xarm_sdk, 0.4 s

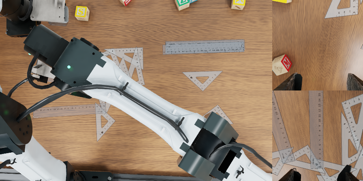R 264 212 136, 8 25 -97, 98 -18 3, 46. L 387 326 147, 2 0 -100, -100 -9 -2, 47. Camera 139 2 851, 13 11 -99, 3 -99 -11
right.set_servo_cartesian([264.4, 211.5, 136.0, 178.0, -14.8, 80.3])
right.set_gripper_position(375)
left.set_servo_cartesian([387.0, 325.6, 146.6, -178.8, 0.0, -85.0])
left.set_gripper_position(384)

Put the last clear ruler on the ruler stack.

right.set_servo_cartesian([262.2, 215.1, 127.6, 178.0, -14.0, 80.8])
right.set_gripper_position(385)
left.set_servo_cartesian([390.1, 330.6, 139.7, -180.1, -0.1, -85.1])
left.set_gripper_position(387)
